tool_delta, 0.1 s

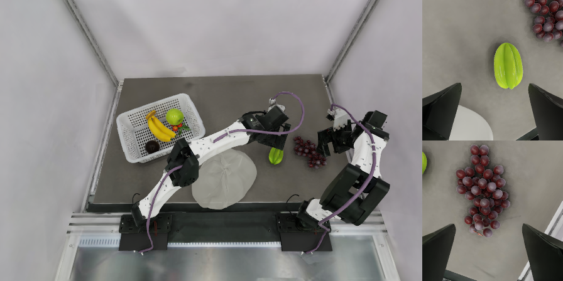R 437 831 437, -24 79 56, 92 1 39, 86. L 213 834 465, 43 78 45, 85 -19 -49, 86. Camera 963, -3 87 49, 100 3 0

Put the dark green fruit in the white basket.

R500500500500500500501 L493516519496501505500
